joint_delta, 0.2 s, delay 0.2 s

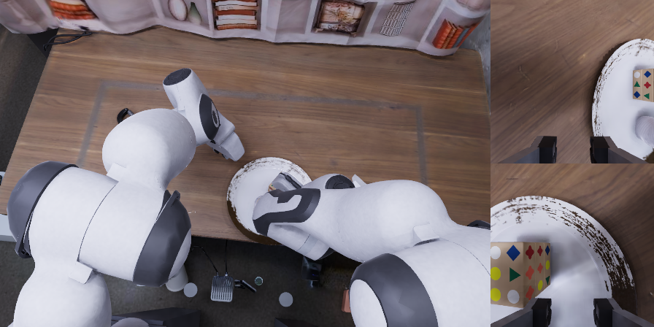R joints -10 18 27 -156 36 181 60, 393 -150 66, 12 17 -98, -56 -80 -21, 33. L joints -29 32 16 -116 -41 129 97, 526 76 81, -24 -33 -91, -52 -75 40, 25. Camera 147 -28 1020, 35 3 -94, 10 -100 0

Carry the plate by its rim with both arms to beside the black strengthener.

R091643797414459675376494 L485513473480470545499501
